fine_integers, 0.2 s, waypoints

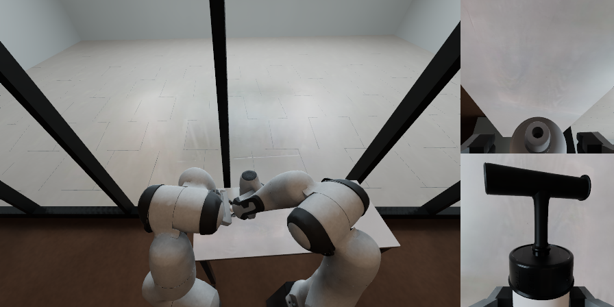R 415 -16 195, 0 -2 -100, -99 -11 0, 34. L 404 66 181, 9 -77 -64, 99 11 0, 60. Camera -88 78 1153, 69 -1 -72, -4 -100 -2
41508,-1601,19472,23356,-20847,185,3435,40438,6618,18104,15885,17708,-7461,5993

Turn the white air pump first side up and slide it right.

41841,-4867,19881,23843,-20008,258,2709,40434,6652,18096,15889,17724,-7449,5984
